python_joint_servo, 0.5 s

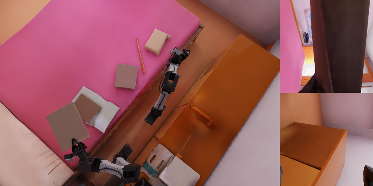R joints -72 127 77 19 28 -75, 102 -799 433, -22 -87 -45, -10 -44 89, 98. L joints 31 57 29 32 49 -94, 326 274 653, 94 -32 4, -4 2 100, 21. Camera 56 -87 1728, 12 -15 -98, -79 -62 0
right.servo_j([-1.252, 2.213, 1.340, 0.335, 0.494, -1.307])
right.gripper.move(0.098)
left.servo_j([0.540, 0.989, 0.500, 0.557, 0.863, -1.633])
left.gripper.move(0.021)

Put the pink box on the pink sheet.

right.servo_j([-1.252, 2.214, 1.344, 0.357, 0.492, -1.309])
left.servo_j([0.532, 1.001, 0.508, 0.559, 0.859, -1.631])
left.gripper.move(0.000)
